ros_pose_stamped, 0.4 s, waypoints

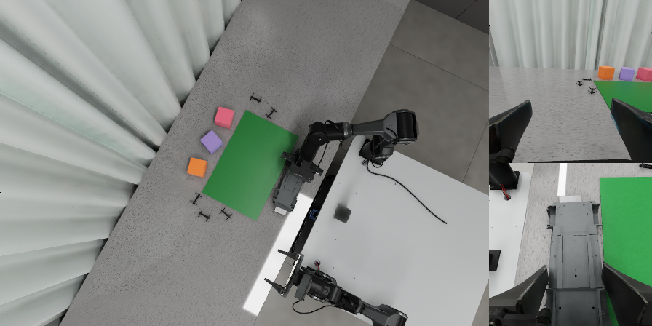R 250 -26 57, -3 59 -81, 100 4 -1, 67. L 185 296 94, 100 3 -1, 3 -100 2, 99. Camera 364 188 1327, 6 -14 -99, -89 -45 1
right_pose: {position: {x: 0.2496, y: -0.0260, z: 0.0566}, orientation: {x: -0.661, y: -0.683, z: -0.212, w: 0.227}}
right_gripper: {position: 0.0673}
left_pose: {position: {x: 0.1845, y: 0.2957, z: 0.0942}, orientation: {x: -0.710, y: -0.018, z: -0.704, w: 0.001}}
left_gripper: {position: 0.0992}

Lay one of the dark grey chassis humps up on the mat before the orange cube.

right_pose: {position: {x: 0.2641, y: -0.0257, z: 0.1209}, orientation: {x: -0.768, y: -0.488, z: -0.205, w: 0.360}}
right_gripper: {position: 0.0561}
left_pose: {position: {x: 0.1902, y: 0.2869, z: 0.1128}, orientation: {x: -0.736, y: -0.057, z: -0.672, w: -0.062}}
